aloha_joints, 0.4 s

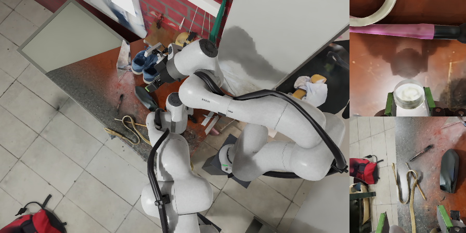R joints 14 -33 -18 -139 18 133 -7, 496 -209 419, 45 36 -82, 2 -92 -40, 64. L joints -36 28 -14 -118 11 145 41, 384 -220 45, 0 0 -100, -99 12 0, 39. Camera 215 40 1373, 13 -19 -97, -82 -58 1
[-0.620, 0.480, -0.249, -2.060, 0.200, 2.522, 0.714, 0.45, 0.251, -0.568, -0.314, -2.421, 0.313, 2.326, -0.116, 0.73]

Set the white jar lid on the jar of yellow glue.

[-0.442, 0.387, -0.361, -2.200, 0.021, 2.652, 0.946, 0.00, 0.255, -0.571, -0.317, -2.429, 0.323, 2.331, -0.120, 0.73]
